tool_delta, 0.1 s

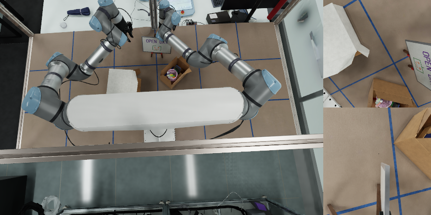R 0 1443 918, -3 95 -31, -8 -31 -95, 6. L -228 1176 761, 31 94 -16, 46 0 89, 36. Camera 1645, -1 98 22, 100 1 0

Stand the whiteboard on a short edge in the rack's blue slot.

R502499501500500500494 L500500500500500500499
